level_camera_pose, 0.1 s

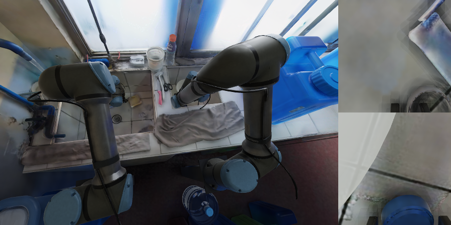R 134 927 436, -20 94 -28, 50 -14 -85, 56. L -312 1034 537, -5 100 5, -76 -7 65, 19. Camera 1049, 7 92 39, 100 -8 0
R534732359480594472550486415056 L422759384495600505424493565019

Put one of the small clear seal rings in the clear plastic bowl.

R534732359480594472550485415053 L422759384495600505424493565018
